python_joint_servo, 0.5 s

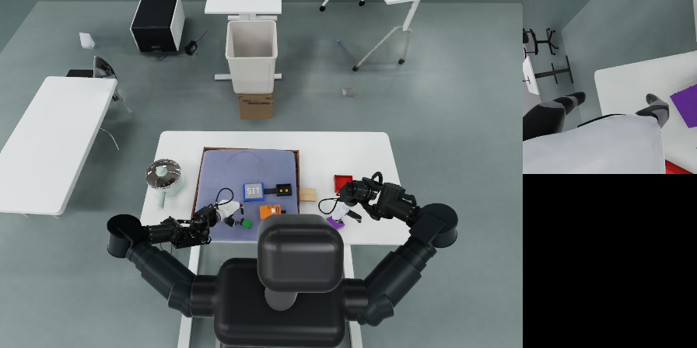R joints 99 -48 -20 94 -130 30 44, 320 -286 164, -20 -75 -63, 18 60 -78, 65, tips 9 141 169, 9 219 170, -6 152 121, -27 157 118, -48 161 114. L joints -74 53 13 -117 67 11 30, 335 149 120, -17 -46 -87, 94 -34 0, 35, tips 37 124 188, 41 174 195, 43 128 145, 61 132 143, 79 133 137. Camera -109 29 1241, 50 3 -86, 4 -100 -1
right.servo_j([1.725, -0.830, -0.357, 1.640, -2.270, 0.529, 0.761])
right.gripper.move(0.065)
right.move_thumb(0.009, 0.141, 0.169)
right.move_index(0.009, 0.219, 0.170)
right.move_middle(-0.006, 0.152, 0.121)
right.move_ring(-0.027, 0.157, 0.118)
right.move_little(-0.048, 0.161, 0.114)
left.servo_j([-1.292, 0.924, 0.223, -2.048, 1.178, 0.199, 0.529])
left.gripper.move(0.035)
left.move_thumb(0.037, 0.124, 0.188)
left.move_index(0.041, 0.174, 0.195)
left.move_middle(0.043, 0.128, 0.145)
left.move_ring(0.061, 0.132, 0.143)
left.move_little(0.079, 0.133, 0.137)

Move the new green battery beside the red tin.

left.servo_j([-1.229, 0.832, 0.248, -2.007, 1.231, 0.276, 0.561])
left.gripper.move(0.036)
left.move_thumb(0.036, 0.125, 0.188)
